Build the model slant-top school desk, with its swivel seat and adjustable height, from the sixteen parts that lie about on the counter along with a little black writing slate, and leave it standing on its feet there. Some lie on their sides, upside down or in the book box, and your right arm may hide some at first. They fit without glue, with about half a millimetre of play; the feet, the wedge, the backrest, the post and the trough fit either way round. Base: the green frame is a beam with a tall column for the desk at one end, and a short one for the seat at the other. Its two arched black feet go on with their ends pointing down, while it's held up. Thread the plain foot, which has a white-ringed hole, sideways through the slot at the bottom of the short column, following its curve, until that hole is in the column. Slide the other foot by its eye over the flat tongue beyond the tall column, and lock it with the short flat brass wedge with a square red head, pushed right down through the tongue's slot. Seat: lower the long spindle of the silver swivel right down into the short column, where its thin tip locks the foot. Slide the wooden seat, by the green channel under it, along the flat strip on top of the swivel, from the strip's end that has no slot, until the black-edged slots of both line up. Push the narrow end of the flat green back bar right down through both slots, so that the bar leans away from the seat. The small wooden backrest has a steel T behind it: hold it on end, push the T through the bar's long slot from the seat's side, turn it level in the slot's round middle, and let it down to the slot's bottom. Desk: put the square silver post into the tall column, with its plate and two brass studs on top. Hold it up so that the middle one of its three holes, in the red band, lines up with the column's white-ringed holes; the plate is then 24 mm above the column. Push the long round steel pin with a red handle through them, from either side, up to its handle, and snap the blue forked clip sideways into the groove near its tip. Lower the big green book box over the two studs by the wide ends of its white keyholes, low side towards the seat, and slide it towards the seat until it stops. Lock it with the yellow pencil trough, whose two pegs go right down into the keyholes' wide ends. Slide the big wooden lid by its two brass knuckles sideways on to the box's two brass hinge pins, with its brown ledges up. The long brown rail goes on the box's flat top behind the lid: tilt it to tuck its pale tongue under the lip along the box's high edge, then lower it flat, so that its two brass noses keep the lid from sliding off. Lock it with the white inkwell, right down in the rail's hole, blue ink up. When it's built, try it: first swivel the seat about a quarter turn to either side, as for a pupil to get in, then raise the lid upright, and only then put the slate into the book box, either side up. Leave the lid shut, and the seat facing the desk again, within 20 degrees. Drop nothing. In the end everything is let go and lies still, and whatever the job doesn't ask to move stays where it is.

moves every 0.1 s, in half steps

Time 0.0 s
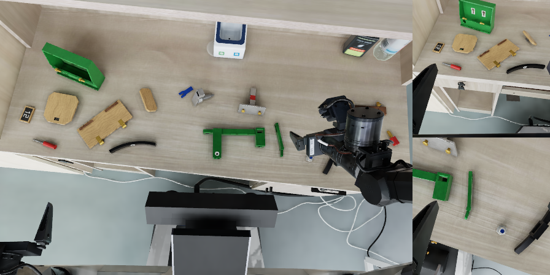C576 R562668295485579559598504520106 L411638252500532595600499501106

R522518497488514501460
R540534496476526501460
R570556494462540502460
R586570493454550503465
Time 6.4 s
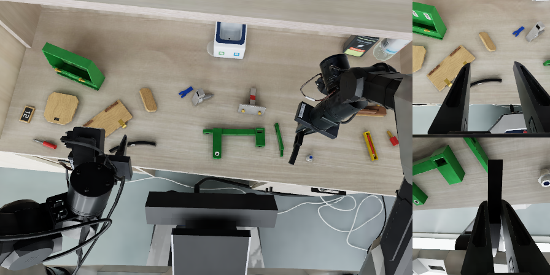C576 R558681295475596489589518459012 L456641284508554584599504488039

L617546484504516504500
L615542486506512504500
L617542488506512504500
L617542488506514504500
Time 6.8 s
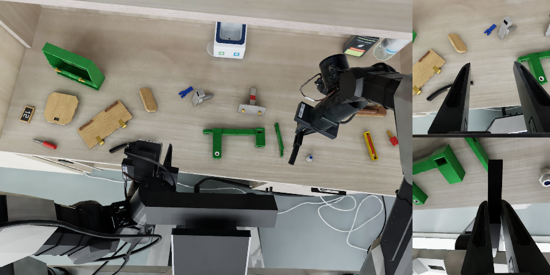C576 R558681295475596489589518459012 L477649282513551585598508480039

L615542488508512504500
L615542488508512504500
L617542486508512502500
L615540488508510502500
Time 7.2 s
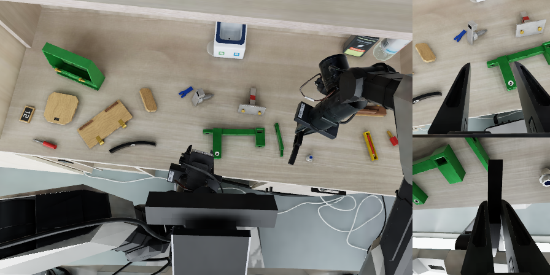C576 R558681295475596489589518459012 L499656280519546587596511473039

L615540486508510502500
L615540486508510502500
L615540486508512502500
L615540488508512502500
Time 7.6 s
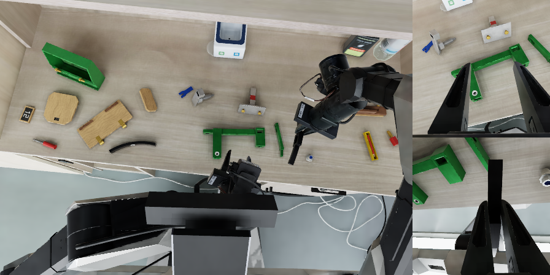C576 R558681295475596489589518459012 L521664278524542588593515467039

L613540488508510500500
L615540488506510500500
L615542486506510502500
L599534487506510502500
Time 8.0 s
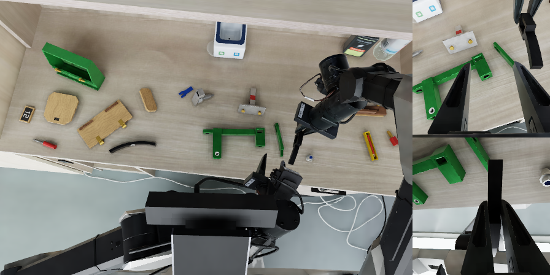C576 R558681295475596489589518459012 L542671276529538588591518462039

L581530487506508500500
L550516493
L526508497
L512502497
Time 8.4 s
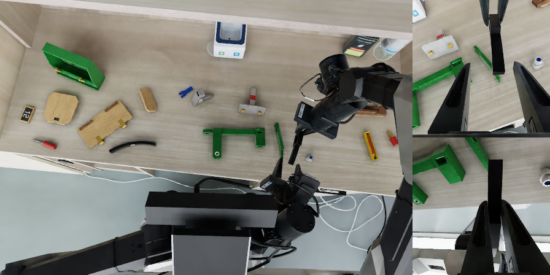C576 R558681295475596489589518459012 L550674275531536588590519460039

L508498498
L504500496
L502504496
L502504496
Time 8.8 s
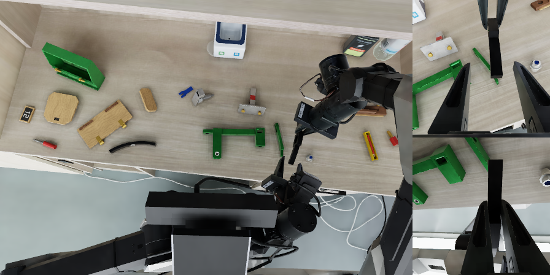C576 R558681295475596489589518459012 L551674275532536588590518460039

L502504496
hold
hold
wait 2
L505504514
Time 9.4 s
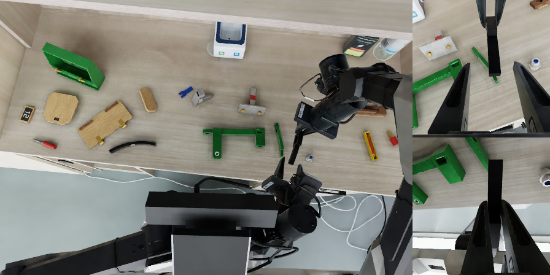C576 R558681295475596489589518459012 L551674275532536588590519460039

L508508530
L510514539502500498500
L509518548
L508516540
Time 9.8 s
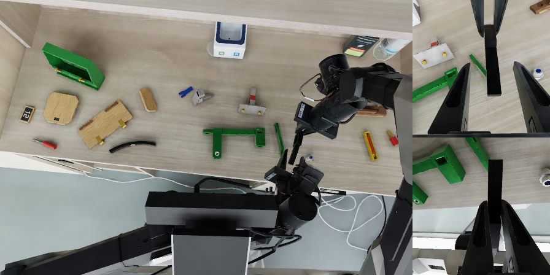C576 R558681295475596489589518459012 L554676280533535588589518459039

L508512532
L505506522
L501504516
L499504510
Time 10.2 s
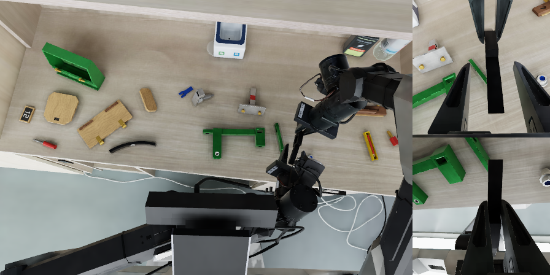C576 R558681295475596489589518459012 L555677284533535588589518459039

L499504510
L498504508500498500461
L498502506500498500461
L498502506498498500476
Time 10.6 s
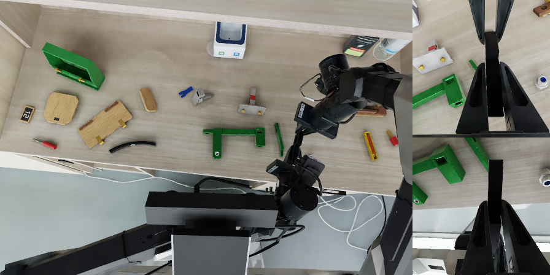C576 R558681295475596489589518459012 L555678284533535588590518459012

L498502504498500500490
L496500504500500500490
L498500504500500498490
L498498504
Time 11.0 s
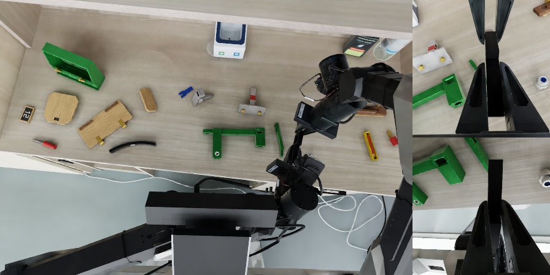C576 R558682295475596489589518459012 L555678285533535588590518459012

L498498504
L498498504
hold
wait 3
R500500498498500502514
